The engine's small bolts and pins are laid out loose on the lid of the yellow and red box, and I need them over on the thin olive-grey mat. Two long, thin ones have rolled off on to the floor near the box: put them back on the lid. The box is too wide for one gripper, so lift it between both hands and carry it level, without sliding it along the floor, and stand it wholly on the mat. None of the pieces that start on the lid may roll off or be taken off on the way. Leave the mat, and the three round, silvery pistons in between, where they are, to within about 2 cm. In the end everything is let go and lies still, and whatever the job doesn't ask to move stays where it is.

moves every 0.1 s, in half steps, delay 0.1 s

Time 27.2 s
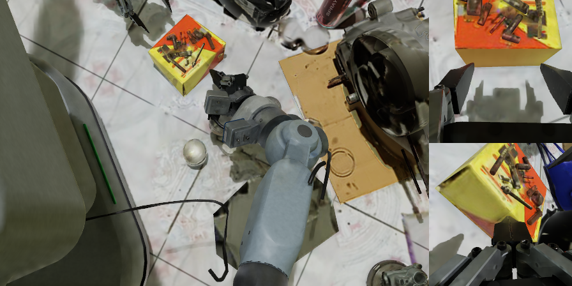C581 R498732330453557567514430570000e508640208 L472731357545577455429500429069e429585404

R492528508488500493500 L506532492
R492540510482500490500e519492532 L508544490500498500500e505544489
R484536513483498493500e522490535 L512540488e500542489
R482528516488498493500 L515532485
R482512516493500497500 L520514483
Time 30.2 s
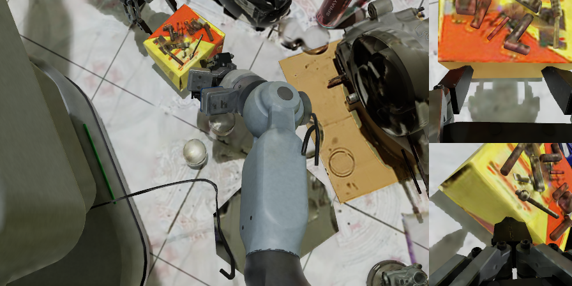C581 R493728334460572557509441581000e516634211 L476727352543579457430499428070e421583405

R468476524507498505500 L527482477496502494500
R467476523508496506500 L527482477494502493500
R467476523508496506500 L525480476494502493500
R467476523506496507500 L525482476494502493500
R467476523506496507500 L526482474494502493500
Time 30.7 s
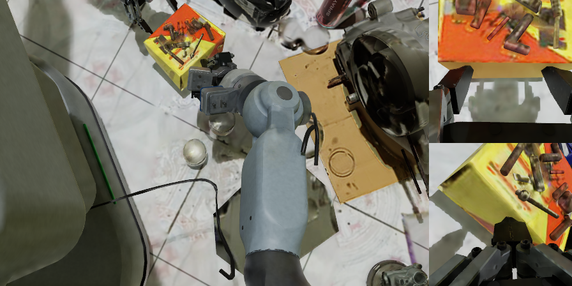C581 R493728334460572557509441580000e516634211 L477727352543580457430499428070e421583405

R467476523506496507500 L525482476494500493500
R467476523508496506500 L525482476494500493500
R467476523508496506500 L525482476496502494500
R467476523508496506500 L525480476496502494500
R467476523506496507500 L525480476494502493500
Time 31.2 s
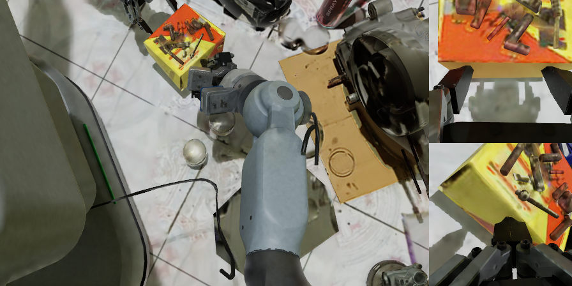C581 R493728334460572557509441580000e516634211 L477727352543580458431500428070e421583405

R467476523506498507500 L525480476494502493500
R467476523506498507500 L525482476494502493500
R466476525508496506500 L525482476493500495500
R466474525508496506500 L525482476493500495500
R468470519508496506500 L527478472494502493500
